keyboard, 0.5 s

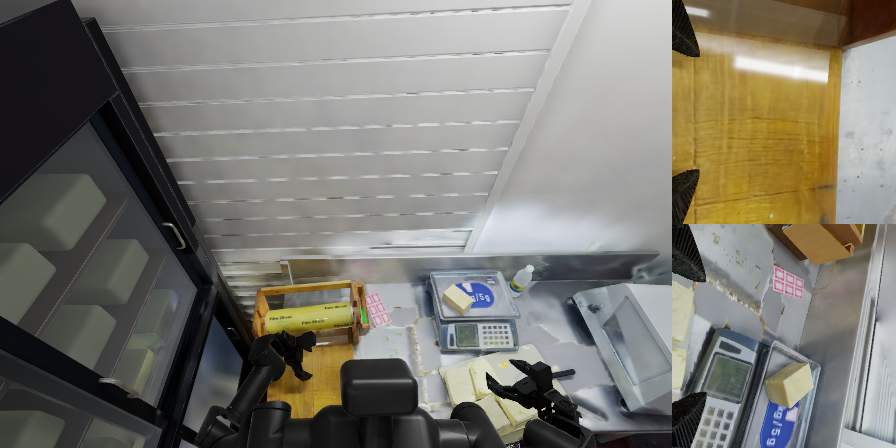R 506 1113 385, -30 57 76, 92 -2 38, 95. L -123 1353 469, 48 87 -3, 8 -8 -99, 95. Camera 1396, -2 73 68, 100 2 0

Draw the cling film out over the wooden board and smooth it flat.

L> f16 s1
